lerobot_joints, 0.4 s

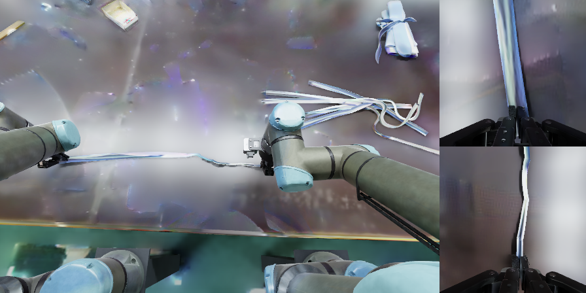R joints 93 -87 139 -143 -91 95, 351 -149 24, 0 0 -100, 100 -2 0, 5. L joints 109 -78 129 -142 -90 -69, 371 563 23, 1 0 -100, -100 3 -1, 5. Camera 81 7 765, 42 0 -91, 1 -100 0
{"right_j1.pos": 93.3, "right_j2.pos": -86.6, "right_j3.pos": 139.2, "right_j4.pos": -142.6, "right_j5.pos": -90.6, "right_j6.pos": 95.3, "right_grip.pos": 5, "left_j1.pos": 108.6, "left_j2.pos": -77.8, "left_j3.pos": 129.2, "left_j4.pos": -142.3, "left_j5.pos": -90.3, "left_j6.pos": -69.1, "left_grip.pos": 5}

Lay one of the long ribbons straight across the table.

{"right_j1.pos": 92.6, "right_j2.pos": -86.9, "right_j3.pos": 139.5, "right_j4.pos": -142.5, "right_j5.pos": -90.6, "right_j6.pos": 94.6, "right_grip.pos": 0, "left_j1.pos": 109.2, "left_j2.pos": -77.4, "left_j3.pos": 128.7, "left_j4.pos": -142.3, "left_j5.pos": -90.2, "left_j6.pos": -68.5, "left_grip.pos": 0}
